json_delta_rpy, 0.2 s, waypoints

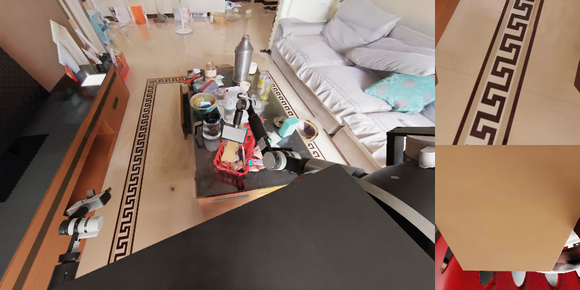R 564 -294 95, -33 29 -90, -66 -75 0, 71. L 616 470 32, 72 1 -69, 3 -100 1, 74. Base. Head -23 54. Camera 133 -27 867, 53 -22 -82, -38 -93 1

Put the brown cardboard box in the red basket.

{"right": {"position": {"x": 0.2, "y": -0.1, "z": 0.2}, "rotation": {"roll": 0.0, "pitch": -0.1, "yaw": 0.0}, "grip": 1.00}, "left": {"position": {"x": -0.1, "y": 0.2, "z": 0.0}}}
